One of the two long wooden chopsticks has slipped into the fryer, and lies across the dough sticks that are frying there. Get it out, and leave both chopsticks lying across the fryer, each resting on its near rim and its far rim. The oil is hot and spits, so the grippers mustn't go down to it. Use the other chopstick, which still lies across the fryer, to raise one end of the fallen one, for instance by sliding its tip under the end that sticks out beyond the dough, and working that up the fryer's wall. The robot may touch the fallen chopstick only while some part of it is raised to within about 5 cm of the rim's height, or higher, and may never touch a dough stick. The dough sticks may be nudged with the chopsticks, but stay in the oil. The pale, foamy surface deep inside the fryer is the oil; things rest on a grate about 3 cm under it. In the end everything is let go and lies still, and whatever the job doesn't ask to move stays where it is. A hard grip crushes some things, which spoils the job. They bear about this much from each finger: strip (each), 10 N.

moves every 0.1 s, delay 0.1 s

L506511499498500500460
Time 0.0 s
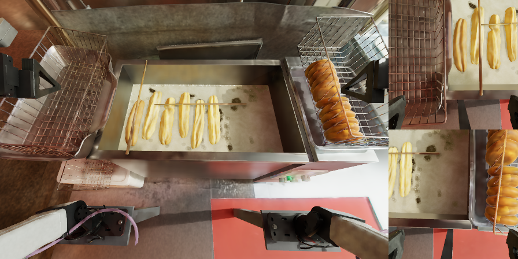C565 R591566301498588548600501502090 L416567306501588547600501497090

L512522498495500499460
L518533498493500499472
L519534499494499499493
L517531501496498499500
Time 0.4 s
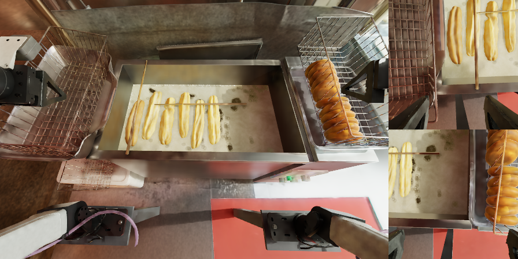C565 R591566301498588548600501502090 L422578305504593537600498493045

L516531502496497499500
L516531503497496499500
L516531503497496499500
L515533503496496499500
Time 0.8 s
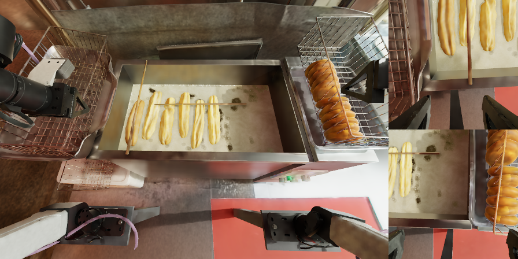C565 R591566301498588548600501502090 L428589303505595530600497493045

L514536504496497499500
L512536505496497499500
L512539504495497499500
L511539505496497499500
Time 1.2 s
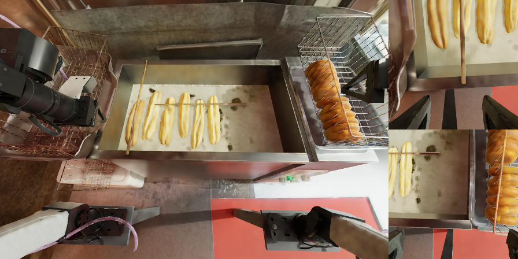C565 R591566301498588548600501502090 L433603302506597522600495494045

L511538505497497499500
L509539505497498499500
L508535506498498499500
L507531506498498499500
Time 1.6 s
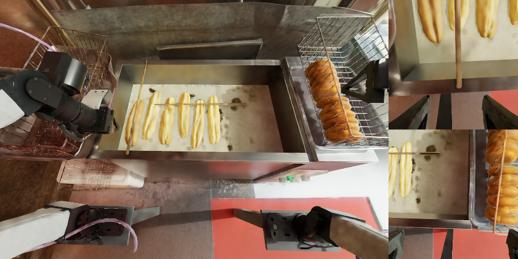C565 R591566301498588548600501502090 L436614302506599516600494495045

L507526505
L506518505
L505515503500499499500
L504513503
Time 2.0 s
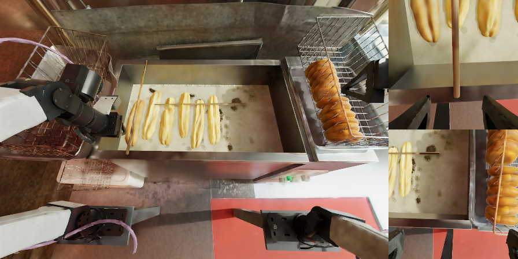C565 R591566301498588548600501502090 L438621303507599515600494495045

L503514501498499499500
L503514499
L503513499
L503512499
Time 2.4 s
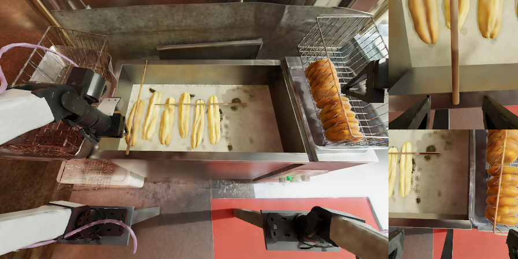C565 R591566301498588548600501502090 L438624303506599514600494496045

L503512499498499499500
L503510499
L503507499
L502505498
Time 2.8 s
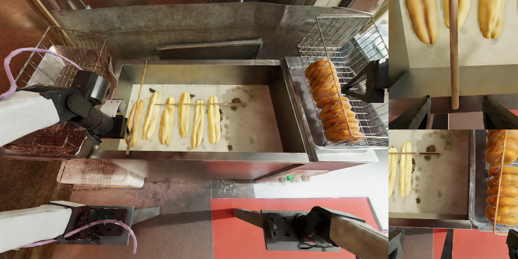C565 R591566301498588548600501502090 L438626303506599514600494496045

L502504498
L502504497
L502504497
L502503497
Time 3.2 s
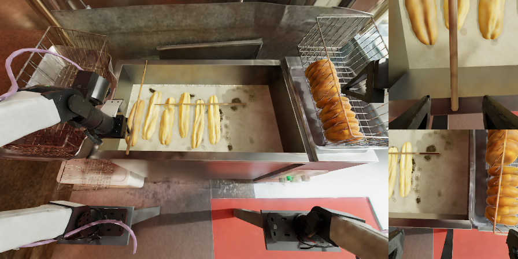C565 R591566301498588548600501502090 L439627303507599513600494496045

L501502498
hold
hold
hold
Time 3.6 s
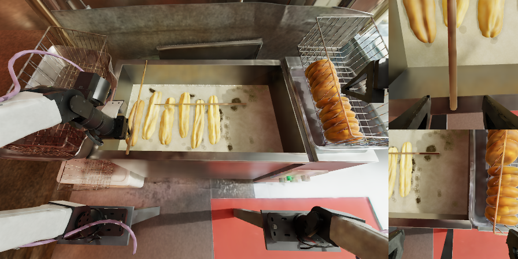C565 R591566301498588548600501502090 L439627303507599513600493497045

hold
L500509507
L501518514
L502526521
L502525524
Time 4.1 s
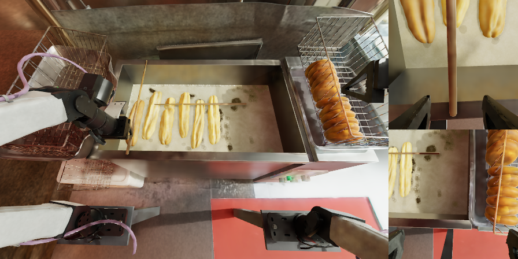C565 R591566301498588548600501502090 L439634305507599509600494497044

L502520525504500500500
L502514525505500500500
L502507522505500500500
L501505519504500500500
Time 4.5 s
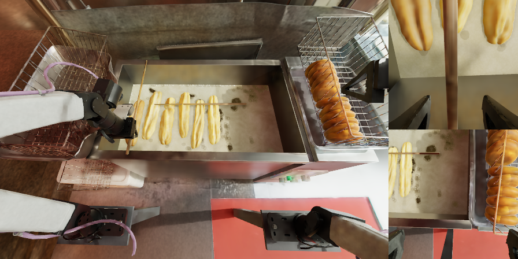C565 R591566301498588548600501502090 L440641308507599508600494497044

L501503519505500500500
L501503518504500500500
L501504516504500500500
L501503515504500500500
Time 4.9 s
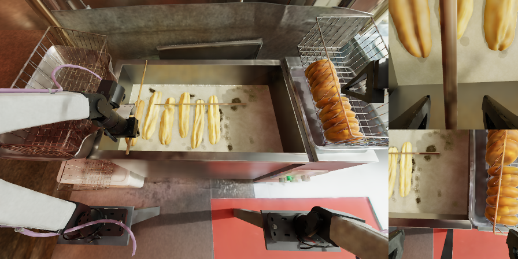C565 R591566301498588548600501502090 L440644310507599509600493497044

L501503515504500500500
L500503514503500500500
L500501512
L500498511
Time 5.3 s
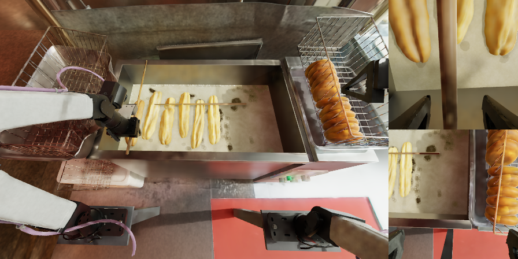C565 R591566301498588548600501502090 L440646311507599509600493497044

L500495511503500500500
L500495511503500500500
L500495510
L500496508
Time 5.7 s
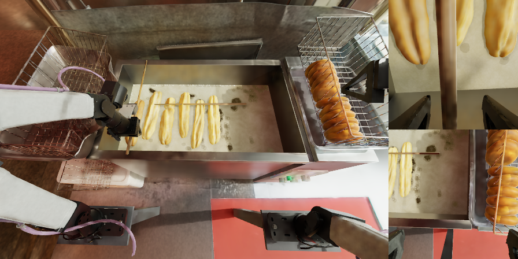C565 R591566301498588548600501502090 L441645313507599511600493497044

L499498504
hold
hold
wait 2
R500500500500500500460 L499500500500500500460
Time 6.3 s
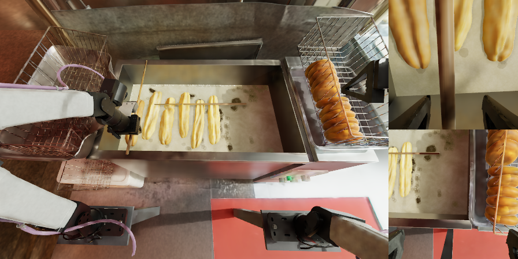C565 R591566301498588548600501502081 L441645314507599512600493497034

R500500500500500500460 L499500500500500500460
R500500500500500500465 L499500500500501500476
R500500500500500500486 L500501499500501501491
R500500500500500500492 L500500499500501501491
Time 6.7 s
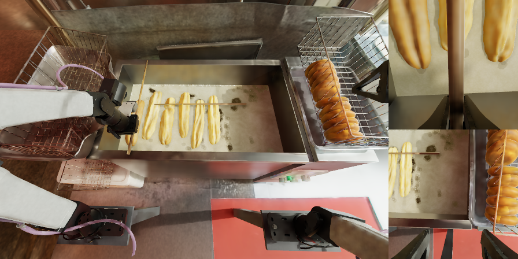C565 R591566301498588548600501502038 L440645314507599512600493497009

L500500499500501500491
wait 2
L504488498
L508475497
L521472492498500498491
L533472487498500496491
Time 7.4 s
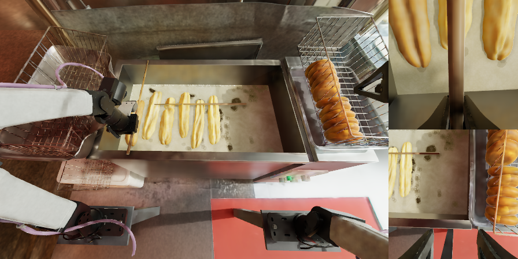C565 R591566301498588548600501502038 L443641314508599511600493495009

L541477484497499495491
L531485485496497495491
L532486486496496494491
L535486486497495493491
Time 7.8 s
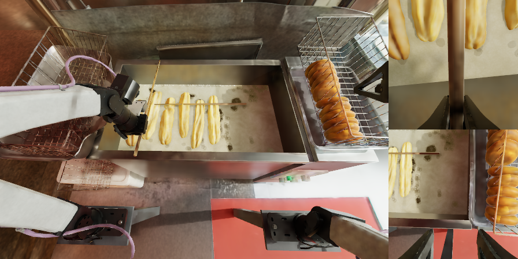C565 R591566301498588548600501502038 L453638310510599507599490493009

L542485485497496493491
L536485488498497493491
L536485489498496493491
L537486488498495493491
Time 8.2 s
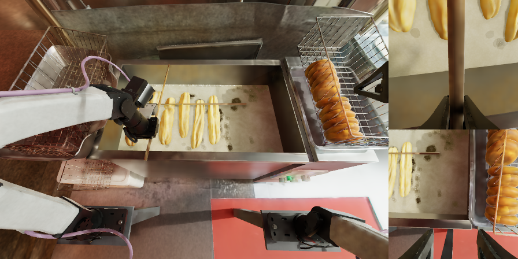C565 R591566301498588548600501502038 L464637305514599504599486492009

L543486486497495492491
L537487488497496493491
L536489488496495493491
L537491487495495493491
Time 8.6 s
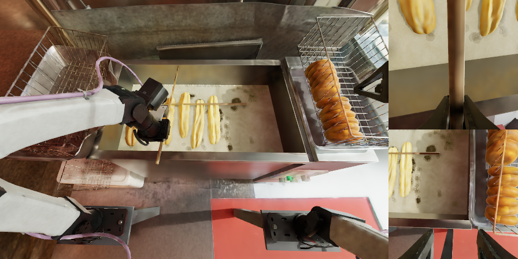C565 R591566301498588548600501502038 L476634302520598503598480492009

L542493484494496493491
L535495485495497494491
L535495485494496495491
L536495484494496495491
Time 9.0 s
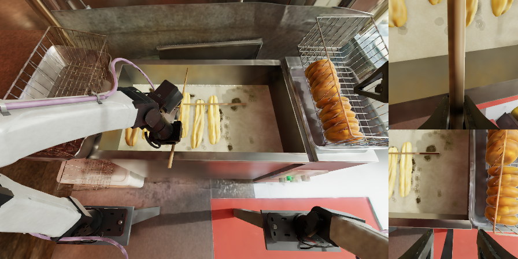C565 R591566301498588548600501502038 L488632297525597499597475493009

L543494484493496494491
L535495485494497494491
R498502505501498498500 L535494484493496494491
R496505509501496496500 L537494484493496495491
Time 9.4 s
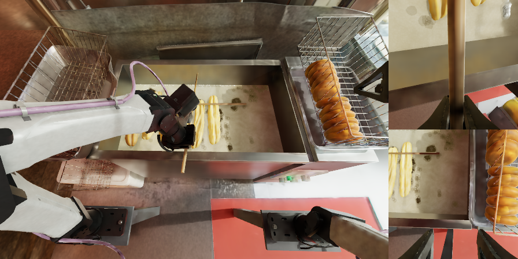C565 R591566301498588548600501502038 L498632293529596495596471494009

R494507513502494495500 L543493483492496494491
R495505513502494495500 L535494484493497495491
R494506517504492493500 L533494481492496495491
R493507521505490491500 L535494481491496496491
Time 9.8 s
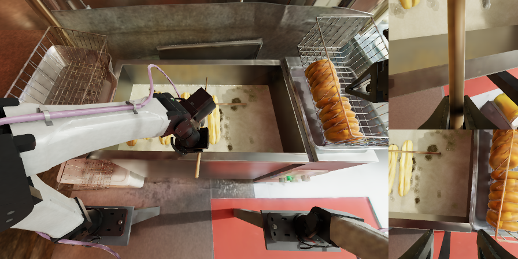C565 R589569304499588548600498507038 L509630288533594491594467495009

R491510525505488489500 L542493480490496495491
R494506522505490491500 L534494481491497496491
R494505523505490490500 L532494478490497496491
R494505524506489489500 L532493477488497497491
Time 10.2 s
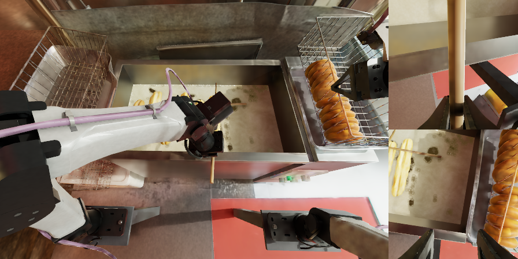C565 R587572310500587550598490517038 L520629283537592485593463498009

R491507526506487488500 L539492476487497497491
R494506521505490491500 L529494480489497498491
R494506523506490490500 L529495477487497498491
R492506525507488488500 L530496477485497499491
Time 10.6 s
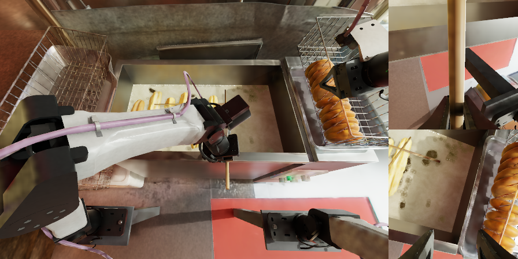C565 R584575315502585553594481527038 L531628278540589478591460501009

R490507525507487488500 L532496480485497498491
R489509530507485486500 L529502488482497498491
R489509534508483485500 L523509492479497499491
R488509535509482484500 L520516506483495499491
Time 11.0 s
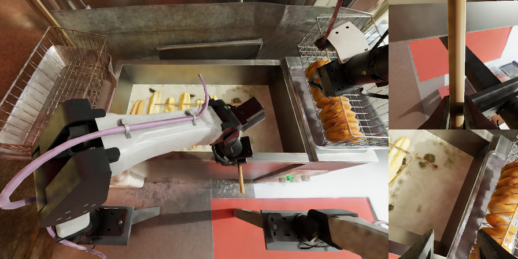C565 R580579322504583556586469540038 L541628276543585468590457508009

R488508533509482484500 L516521518489493498491
R490504529508485486500 L511518522493492498491
R489503529509485486500 L515516528498491495491
R488505530509484486500 L521515531502490494491
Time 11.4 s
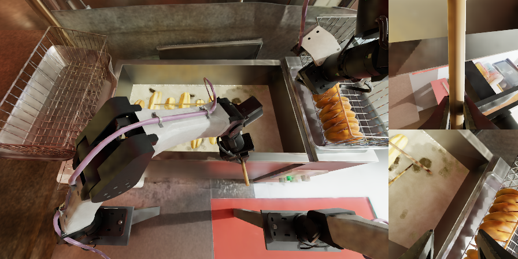C565 R577583330505579561574456551038 L544637282545582465590459516009

R489505526507486487500 L521512528503491493491
R488506529508484486500 L518513533504491494491
R487507532509483485500 L513515539506490495491
R489505525507486488500 L510510533505492496491
